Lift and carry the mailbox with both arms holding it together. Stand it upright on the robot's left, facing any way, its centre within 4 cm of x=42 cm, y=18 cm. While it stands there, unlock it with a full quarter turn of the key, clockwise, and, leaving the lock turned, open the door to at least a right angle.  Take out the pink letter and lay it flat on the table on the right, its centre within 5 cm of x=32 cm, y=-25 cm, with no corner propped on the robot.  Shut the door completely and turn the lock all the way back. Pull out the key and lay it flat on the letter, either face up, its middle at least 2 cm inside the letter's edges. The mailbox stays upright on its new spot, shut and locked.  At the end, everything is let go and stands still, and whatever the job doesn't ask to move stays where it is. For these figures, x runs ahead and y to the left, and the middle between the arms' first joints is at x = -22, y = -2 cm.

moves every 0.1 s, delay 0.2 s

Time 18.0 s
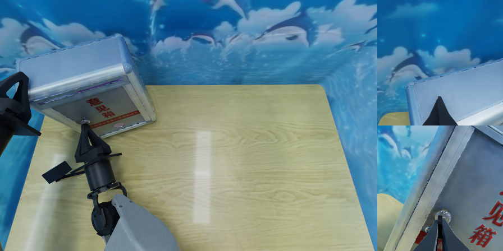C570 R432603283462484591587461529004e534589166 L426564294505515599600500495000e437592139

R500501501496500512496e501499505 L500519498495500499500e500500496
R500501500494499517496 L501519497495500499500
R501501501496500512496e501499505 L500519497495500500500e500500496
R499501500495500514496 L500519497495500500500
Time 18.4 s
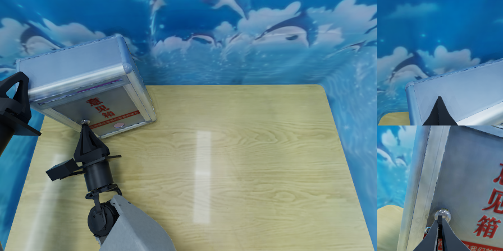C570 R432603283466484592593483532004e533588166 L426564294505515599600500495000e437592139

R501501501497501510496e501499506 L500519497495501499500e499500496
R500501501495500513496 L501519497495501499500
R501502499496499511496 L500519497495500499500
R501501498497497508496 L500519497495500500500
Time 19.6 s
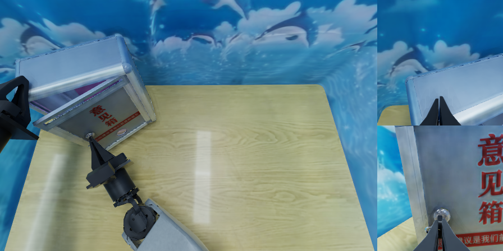C570 R440603273436483575574511566004e558589168 L426562290504519598600500496008e438592136

R524502488499480500496 L500506456502493499506
R530502485501475498496 L505520449502492499517
R534502488502475498496 L508536451500492500515e517485434
R534502493501476498497 L513553465500494499525e509485445
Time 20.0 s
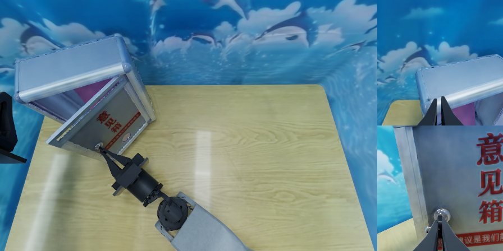C570 R448603267417483554552511584004e574586172 L426562277495516599600500505012e442590123

R534502495501476499496 L515562474500496500519
R535503499501476499496 L513570482499496500528
R534502501501476499496 L514568486499495500519
R533502504501476498496 L516562495500496499521e499498494
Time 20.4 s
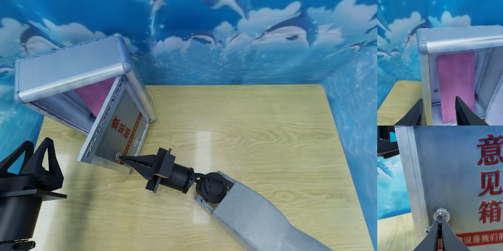C570 R461603263404482521519511598004e587579181 L431584266488515598599500513043e447586106

R533501506501476499496 L515557503500497499513e491502504
R531501509501476499496 L513551512501498500517
R529501511500477499496 L507546517501496501512
R523500512500482499496 L510538523501498500512e496510529
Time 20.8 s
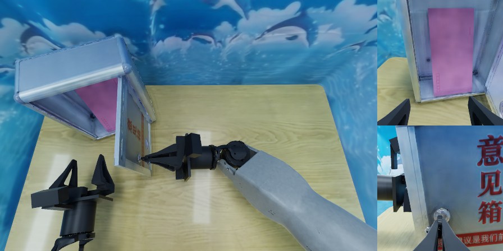C570 R475604264403482485483510598004e589573192 L437608266482515597598500518068e449585106

R518500512500485499496 L511532526501499499507e490510531
R511499509500490500496 L499520529
R507499507500494500496 L487511531
R502500504 L490504524
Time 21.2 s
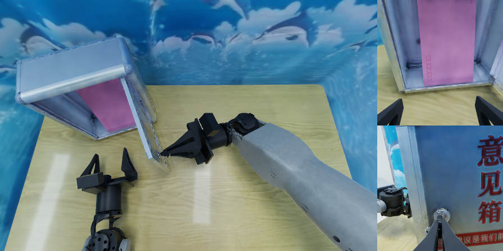C570 R483603267409483463461510591004e584569202 L441623275480516597598500520079e448588116

R500500502 L494500518e488504518
R500501500e502496505 L497499509e488502509
Re502496505 L496499503
L497500500
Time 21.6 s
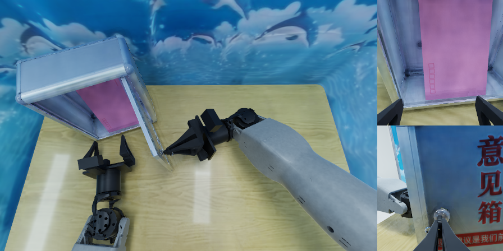C570 R483603267410481461459511591004e583568204 L439623283480514597598499520079e446590124

L499501498
L499501498
L498501499
hold
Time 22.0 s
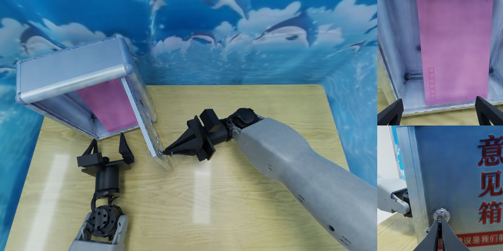C570 R483603267410482461459510590004e583568204 L438623284480514597598500520079e444591125

hold
hold
hold
hold
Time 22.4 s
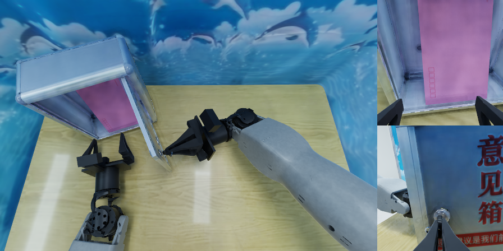C570 R483603267410482461459510590004e583568205 L438623283480514597598499520079e444591125

hold
R500500501500500500514 L500501505
R500500501500500500505 L499501510
R501500501500500500516 L498502521500499500500
R501499499500499500511 L497500530
R507501502500499500510 L497496534e495504533
R513502505 L497495531e493503530
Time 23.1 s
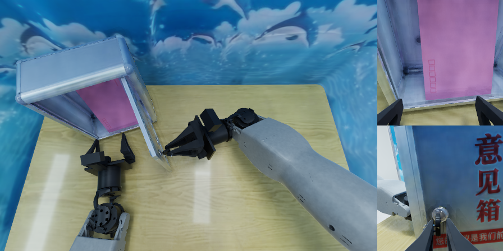C570 R483604268409482462459511591021e583567205 L437627288479515597598500521079e444591129

R515496511499501500500e507492507 L498496523501501501500
R515489515497502500500e510490508 L498498517501502501500
R511474522496503500500 L502498512501507500494
R506463527494504500500 L505499508500512500494
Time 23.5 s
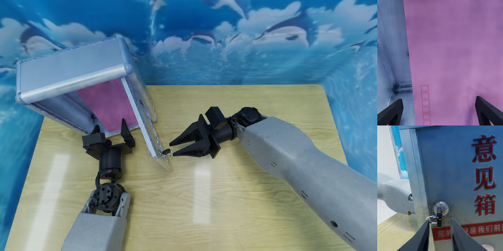C570 R487603270410482462459513590023e585566206 L436625297480514597598499521079e442592138

R502458526493505500500 L504498507500515501483
R500457525493505501500 L503498506500516501487
R500458523493504501500 L504499506500516501483
R501460523493504500500 L506498507500516501490
